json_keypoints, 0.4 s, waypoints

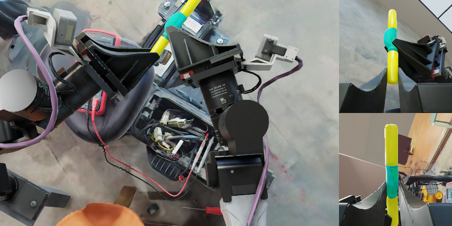R 389 21 454, 68 71 17, 29 -6 -95, 16. L 339 49 444, 91 -39 13, -38 -68 62, 15. Camera 131 -101 993, 24 13 -96, 46 -89 0
{"right": {"points": [307.0, -64.0, 434.3, 383.6, 22.4, 471.5, 394.2, 20.3, 437.3]}, "left": {"points": [229.2, 94.9, 428.5, 332.0, 36.4, 455.5, 345.4, 60.6, 433.4]}}

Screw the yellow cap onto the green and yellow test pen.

{"right": {"points": [300.3, -55.7, 456.1, 383.0, 30.6, 470.9, 389.1, 25.6, 452.5]}, "left": {"points": [223.5, 84.4, 439.8, 333.9, 38.8, 457.7, 342.3, 64.6, 449.0]}}
